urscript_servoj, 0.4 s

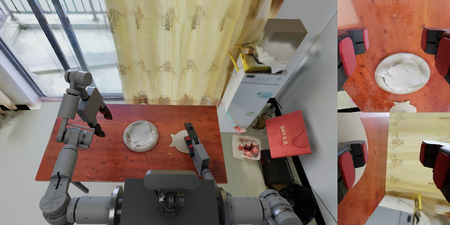R joints -131 97 76 -123 31 11 -137, 521 -129 99, 94 26 -23, 22 6 97, 106. L joints -164 -84 113 -46 -36 116 -96, 545 406 123, -2 -14 -99, 97 -24 1, 106. Camera -126 23 1295, 56 -2 -83, 0 -100 2
servoj([-2.2797, 1.6948, 1.3227, -2.1472, 0.5363, 0.1889, -2.3894]) # right
rq_move(0) # right
servoj([-2.8610, -1.4645, 1.9692, -0.8076, -0.6212, 2.0194, -1.6838]) # left
rq_move(0) # left

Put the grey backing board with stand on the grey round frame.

servoj([-2.2724, 1.6876, 1.3239, -2.1318, 0.5398, 0.1789, -2.3856]) # right
servoj([-2.8473, -1.4625, 1.9659, -0.8305, -0.6199, 2.0266, -1.6930]) # left
